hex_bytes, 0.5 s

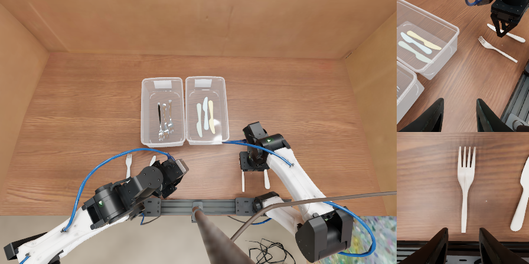R 232 797 128, -1 100 -9, 100 1 1, 32. L -30 668 94, 65 62 44, 57 0 -82, 32. Camera 899, 4 95 32, 100 -4 0

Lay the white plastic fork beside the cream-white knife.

done
